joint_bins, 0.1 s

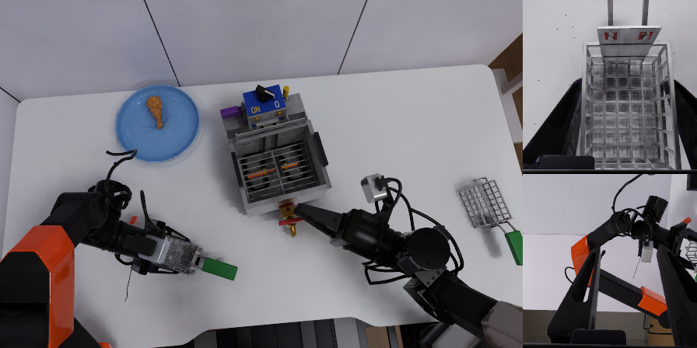R joints 35 86 -28 -60 25 88, 266 -56 240, 50 87 0, 2 0 -100, 43. L joints -6 114 -65 57 -47 117, 228 185 46, -29 -70 -65, -92 39 -1, 62. Camera 168 20 837, 27 -3 -96, -10 -100 0

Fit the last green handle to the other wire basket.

128 128 128 128 128 128 120 128 129 129 125 128 128 57
